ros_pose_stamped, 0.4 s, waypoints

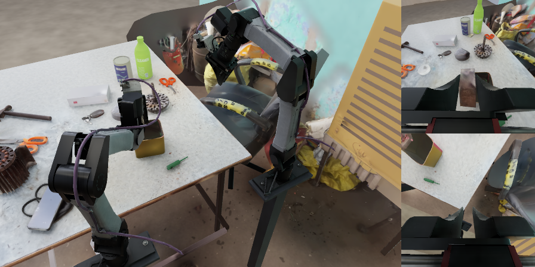R 319 -235 266, 37 23 -90, 49 -87 -2, 24. L 394 89 191, 95 -25 -19, -26 -97 -4, 39. Camera -426 276 829, 64 -36 -68, -49 -87 0
right_pose: {position: {x: 0.3185, y: -0.2347, z: 0.2665}, orientation: {x: -0.944, y: -0.246, z: -0.212, w: 0.064}}
right_gripper: {position: 0.0240}
left_pose: {position: {x: 0.3935, y: 0.0886, z: 0.1910}, orientation: {x: 0.764, y: -0.112, z: 0.632, w: 0.069}}
left_gripper: {position: 0.0388}

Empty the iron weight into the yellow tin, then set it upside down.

right_pose: {position: {x: 0.3184, y: -0.2347, z: 0.2664}, orientation: {x: -0.943, y: -0.247, z: -0.212, w: 0.064}}
right_gripper: {position: 0.0238}
left_pose: {position: {x: 0.3911, y: 0.0625, z: 0.2105}, orientation: {x: 0.711, y: -0.237, z: 0.658, w: -0.074}}
left_gripper: {position: 0.0000}
